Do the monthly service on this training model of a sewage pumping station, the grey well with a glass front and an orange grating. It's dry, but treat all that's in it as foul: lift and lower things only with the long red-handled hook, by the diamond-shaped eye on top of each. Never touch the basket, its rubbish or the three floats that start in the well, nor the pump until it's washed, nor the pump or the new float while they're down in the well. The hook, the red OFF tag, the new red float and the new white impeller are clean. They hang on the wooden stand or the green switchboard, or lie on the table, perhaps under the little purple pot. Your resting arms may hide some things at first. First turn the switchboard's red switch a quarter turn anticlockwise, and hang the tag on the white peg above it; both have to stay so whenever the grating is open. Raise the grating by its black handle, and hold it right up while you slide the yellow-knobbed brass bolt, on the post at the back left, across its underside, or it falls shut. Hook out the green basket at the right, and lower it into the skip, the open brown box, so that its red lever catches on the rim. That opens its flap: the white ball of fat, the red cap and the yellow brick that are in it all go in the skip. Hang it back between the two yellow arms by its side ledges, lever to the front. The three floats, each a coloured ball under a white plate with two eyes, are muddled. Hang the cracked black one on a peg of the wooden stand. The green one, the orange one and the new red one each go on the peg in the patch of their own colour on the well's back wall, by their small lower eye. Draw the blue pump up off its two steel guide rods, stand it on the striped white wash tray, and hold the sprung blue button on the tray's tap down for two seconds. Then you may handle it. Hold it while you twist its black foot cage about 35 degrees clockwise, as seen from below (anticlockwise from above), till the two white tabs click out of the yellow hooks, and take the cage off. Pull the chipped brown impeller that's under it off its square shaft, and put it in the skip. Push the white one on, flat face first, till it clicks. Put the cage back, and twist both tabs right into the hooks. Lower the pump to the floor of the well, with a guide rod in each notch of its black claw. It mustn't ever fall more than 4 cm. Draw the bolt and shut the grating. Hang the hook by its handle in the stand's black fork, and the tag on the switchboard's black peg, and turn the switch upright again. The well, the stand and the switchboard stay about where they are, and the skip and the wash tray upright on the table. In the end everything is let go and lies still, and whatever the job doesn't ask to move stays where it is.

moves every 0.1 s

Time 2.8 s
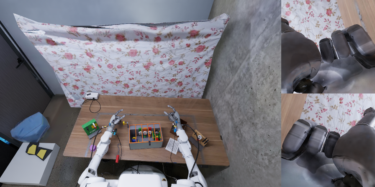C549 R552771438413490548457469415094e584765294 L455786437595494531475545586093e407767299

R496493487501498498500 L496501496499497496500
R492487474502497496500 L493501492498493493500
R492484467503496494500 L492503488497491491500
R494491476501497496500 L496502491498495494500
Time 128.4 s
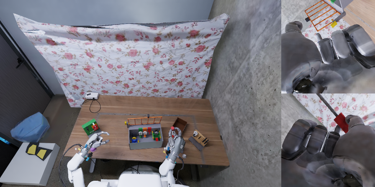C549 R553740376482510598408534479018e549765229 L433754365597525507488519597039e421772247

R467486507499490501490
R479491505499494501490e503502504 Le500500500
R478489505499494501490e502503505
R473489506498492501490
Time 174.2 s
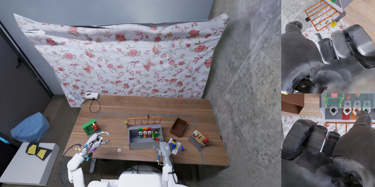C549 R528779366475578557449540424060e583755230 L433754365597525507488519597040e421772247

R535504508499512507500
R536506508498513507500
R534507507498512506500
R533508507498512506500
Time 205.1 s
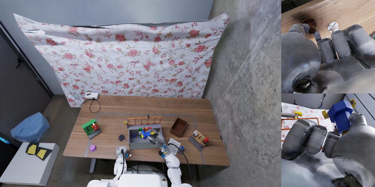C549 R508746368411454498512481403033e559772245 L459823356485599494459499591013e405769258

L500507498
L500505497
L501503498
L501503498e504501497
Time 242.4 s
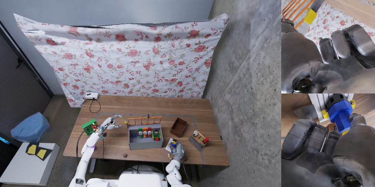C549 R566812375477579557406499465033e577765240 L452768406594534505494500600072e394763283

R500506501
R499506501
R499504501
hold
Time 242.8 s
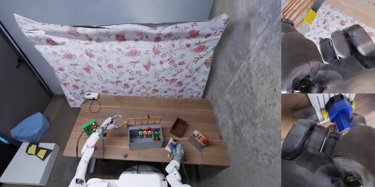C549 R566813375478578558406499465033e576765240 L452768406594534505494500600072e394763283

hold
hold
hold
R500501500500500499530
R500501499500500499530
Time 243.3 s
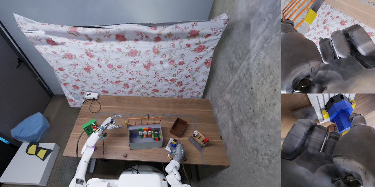C549 R566814375478579558406500465043e576765240 L452768406594534505494500600072e394763283

R500501499500500500524
R500499500500500500505
hold
hold
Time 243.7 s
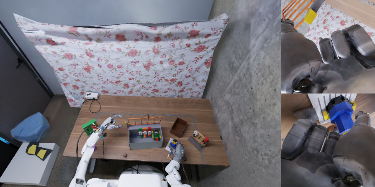C549 R566814375478579557406500465057e576765240 L452768406594534505494500600072e394763283

hold
R504487492
R508475483
R507477475500494496500
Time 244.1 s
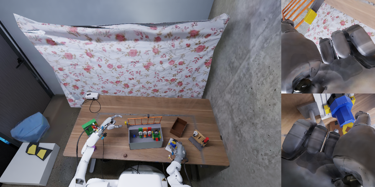C549 R567808371478578558407500463057e579761236 L452768406594534505494500600072e394763283

R503486471500488492500
R498495470499484489500
R495499472498483489500
R491501475498483489500
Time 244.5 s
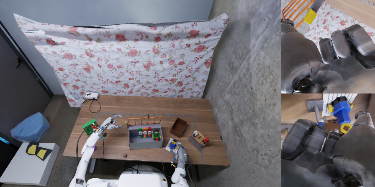C549 R566804362477581553416511447057e590749229 L452768406594534505494500600072e394763283

R489500476498484489500
R483500477498483490500
R480500479497483490500
R477500481497483489500
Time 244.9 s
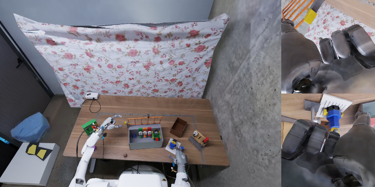C549 R558804354478586545435521427057e601735230 L452768406594534505494500600072e394763283

R473499483497483490500
R469499484497483490500
R466499484496483490500
R463499486496484490500
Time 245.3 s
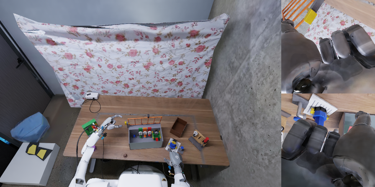C549 R546803348482591536457526413057e609729238 L452768406594534505494500600072e394763283

R461498489497485491500
R471498494498490494500
R471499495497491495500
R467499496497489493500
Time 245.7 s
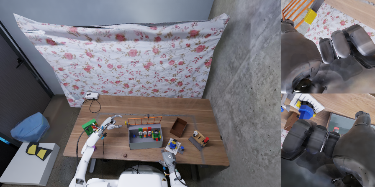C549 R534802346487595530474526407057e611732248 L452768406594534505494500600072e394763283

R467498496497489494500e493522510
R467500497497490494500e487529503
R465501497497491493500
R464502498497491493500
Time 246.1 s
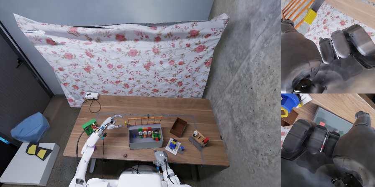C549 R523802345493596525489524404057e607742250 L452768406594534505494500600072e394763283

R462502499496491494500
R462502501497491493500
R460501503497491493500
R474501502498494496500
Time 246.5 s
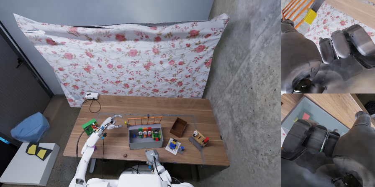C549 R507803345500598519504519402057e595757254 L452768406594534505494500600072e394763283

R474500504499495496500
R469503504498493493500
R460503504497492493500
R474500505499495495500
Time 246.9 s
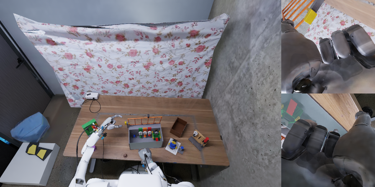C549 R497804346507598516513515402057e586766259 L452768406594534505494500600072e394763283

R474501505500495495500
R469505505499494493500
R461506505498492492500
R474503505499495494500
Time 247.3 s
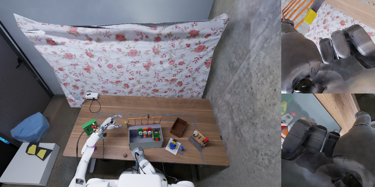C549 R485806349515598514523511403057e572773267 L452768406594534505494500600072e394763283

R475504506500495494500e467510508
R469508507499494492500e460510509
R464510508498494491500
R477506507499496494500
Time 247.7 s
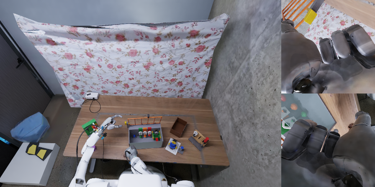C549 R473808351524596514531506405057e558777273 L452768406594534505494500600072e394763283

R476507507500496493500
R472512509501495491500e462501507
R467513509501494491500e458500506
R478511505499496494500
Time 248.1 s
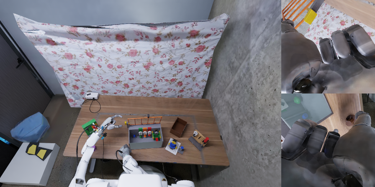C549 R463812354533593516538503408057e546777276 L452768406594534505494500600072e394763283

R487514505499498495500
R491516505500498496500
R492517503501498496500e486499491
R494513502501499497500e486499487
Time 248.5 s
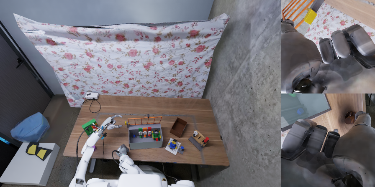C549 R459817357538591518541501409057e541776277 L452768406594534505494500600072e394763283

R496513498
R500511499
R501509500
R501508501e496500489
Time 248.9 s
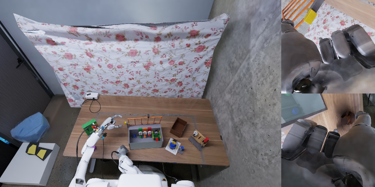C549 R459821357539591518541501409057e538776275 L452768406594534505494500600072e394763283

R501509500e495500487
R501510498
R501508499
R501503500
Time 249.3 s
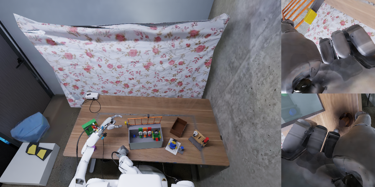C549 R459824356539591517541500409057e537776272 L452768406594534505494500600072e394763283

Re498500495
hold
hold
hold
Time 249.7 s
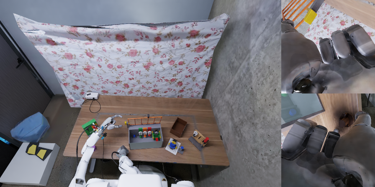C549 R459824356539591517540500409057e537776272 L452768406594534505494500600072e394763283

hold
R500488500500499500500
R500476500500498500500
R500479501500491501500
R500488502500484501500e515502506
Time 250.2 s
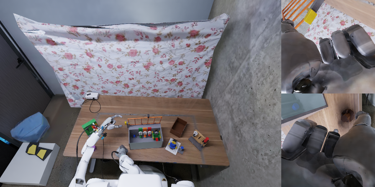C549 R458818355536591520549499413057e539776273 L452768406594534505494500600072e394763283

R505496504501482499500e519502508
R504498505501483500500
R504500505501483499500
R505499506502482499500
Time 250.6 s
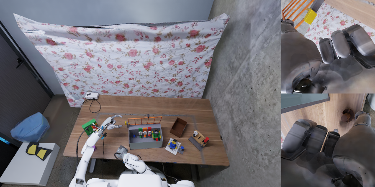C549 R458818355530591528570499428057e547777278 L452768406594534505494500600072e394763283

R504499506502482500500
R505500506501482500500
R504501506501482499500
R504502507502482499500
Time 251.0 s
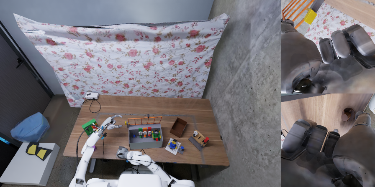C549 R458818355520591535586500449057e555775287 L452768406594534505494500600072e394763283

R504506506502484499500
R505509506501486499500
R504507505501491499500
R504506505501497499500
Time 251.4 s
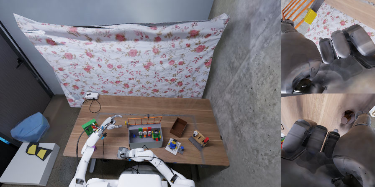C549 R459820356515591539593501464057e559773293 L452768406594534505494500600072e394763283

R502506502
R501509501
R501509500
R501509499
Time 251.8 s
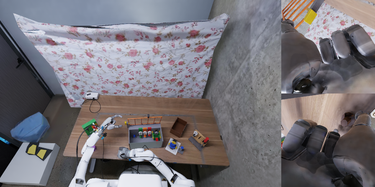C549 R459822357515591540593501464057e560773293 L452768406594534505494500600072e394763283

R501506499
R501504498
R500503498
R500502498
R501502498
R501502498
